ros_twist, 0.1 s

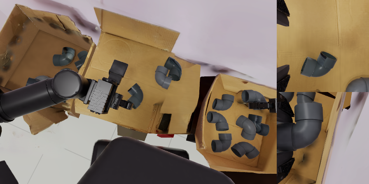R 360 -493 50, 17 2 -98, 11 -99 0, 58. L 302 138 111, 16 -2 -99, -25 -97 -2, 80. Camera 161 28 864, 24 3 -97, 11 -99 0

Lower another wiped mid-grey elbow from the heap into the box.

right_twist: {linear: {x: -0.001, y: -0.016, z: -0.032}, angular: {x: 0.00, y: 0.00, z: 0.00}}
right_gripper: {position: 0.017}
left_twist: {linear: {x: -0.002, y: -0.026, z: -0.001}, angular: {x: -0.01, y: -0.02, z: -0.05}}
left_gripper: {position: 0.080}
